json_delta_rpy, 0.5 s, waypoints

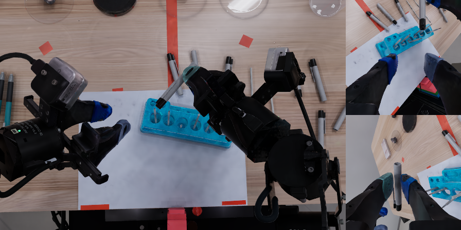R 279 -23 178, 65 54 -53, -33 -42 -84, 9. L 222 77 186, 30 -71 -64, -63 -65 42, 31. Camera 157 8 698, 13 -1 -99, -3 -100 0

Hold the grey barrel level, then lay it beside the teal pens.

{"right": {"position": {"x": -19.8, "y": 49.3, "z": 4.8}, "rotation": {"roll": 4.2, "pitch": -1.3, "yaw": -1.3}, "grip": 0.00}, "left": {"position": {"x": 0.0, "y": 0.0, "z": 0.1}, "grip": 0.31}}
